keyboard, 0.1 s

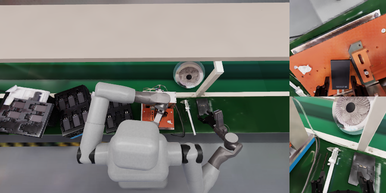R 403 1053 270, -32 57 76, 93 1 38, 70. L 104 1068 274, 1 100 -1, -91 1 41, 46. Camera 1206, -1 93 36, 100 1 0

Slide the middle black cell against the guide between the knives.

L> f1
